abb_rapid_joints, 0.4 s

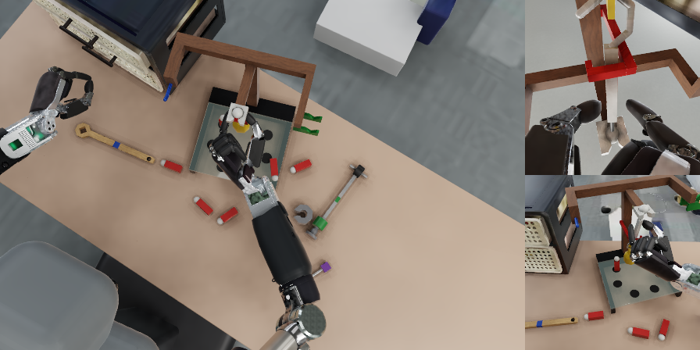R joints -64 -34 52 -70 139 41 -9, 518 -69 199, 77 32 55, -39 92 0, 26, tips 23 25 160, 9 60 150, -2 34 79, -16 33 80, -26 24 71. L joints -37 48 -29 -88 8 33 27, 494 285 95, 80 -16 -58, 56 54 63, 0, tips -24 39 155, -10 47 144, 2 34 81, 17 32 80, 27 23 72. Camera 226 -231 1097, 21 8 -97, 39 -92 1
T_ROB_R: MoveAbsJ [-64.2,-34.3,52.2,-69.7,139.4,41.2,-9.0], vmax, fine, tool0;
T_ROB_R: g_MoveTo 25.9;
T_ROB_R: Set_thumb [23.0,25.0,159.7];
T_ROB_R: Set_index [9.2,59.5,149.9];
T_ROB_R: Set_middle [-1.9,33.9,79.2];
T_ROB_R: Set_ring [-16.1,33.2,79.7];
T_ROB_R: Set_little [-25.7,24.4,71.3];
T_ROB_L: MoveAbsJ [-36.6,48.0,-28.6,-87.6,7.6,33.3,27.5], vmax, fine, tool0;
T_ROB_L: g_MoveTo 0.1;
T_ROB_L: Set_thumb [-23.9,39.4,154.7];
T_ROB_L: Set_index [-10.0,47.5,144.1];
T_ROB_L: Set_middle [1.5,33.8,80.7];
T_ROB_L: Set_ring [17.0,32.3,80.3];
T_ROB_L: Set_little [26.5,23.4,71.8];

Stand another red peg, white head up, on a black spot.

T_ROB_R: MoveAbsJ [-56.4,-38.6,53.0,-78.8,141.6,39.9,-2.3], vmax, fine, tool0;
T_ROB_R: g_MoveTo 32.6;
T_ROB_R: Set_thumb [23.0,25.8,159.4];
T_ROB_R: Set_index [9.1,58.7,149.7];
T_ROB_L: g_MoveTo 0.0;
T_ROB_L: Set_index [-10.0,46.7,143.7];
